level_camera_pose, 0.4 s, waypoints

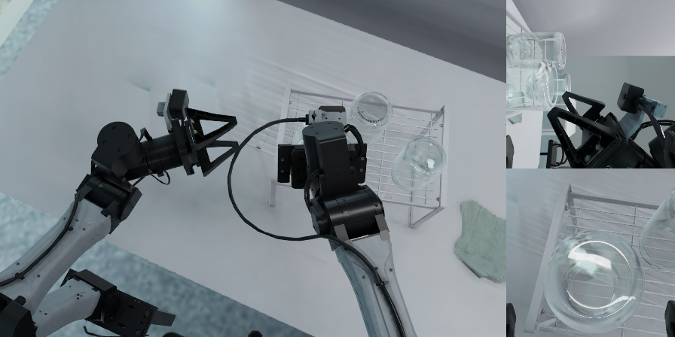R 112 789 308, -1 74 67, 100 0 1, 97. L -40 755 322, 96 1 29, 0 -100 2, 98. Camera 1069, 0 94 33, 100 0 0
R528697327499574567600500501097 L490689331596501529500400502098

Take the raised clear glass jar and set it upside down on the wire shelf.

R529686318500575566600500501098 L490689331596501529501400502098
